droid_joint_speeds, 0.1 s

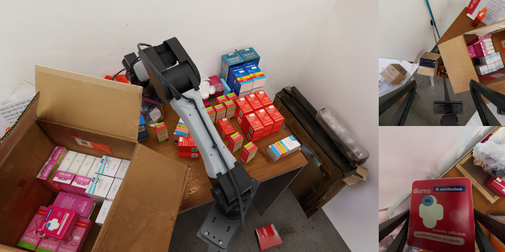R joints -24 148 102 -22 19 51, 473 -503 97, 19 -44 -88, -97 -21 -10, 98. L joints 14 76 98 -85 6 11, 268 277 491, 45 1 -89, 3 -100 0, 98. Camera -21 -11 831, 32 -49 -81, -84 -54 -1

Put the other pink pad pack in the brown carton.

[-0.01, -0.01, 0.00, 0.00, -0.03, -0.06, 0.05, 0.00, 0.00, 0.00, 0.00, 0.00, 0.00, 0.00]
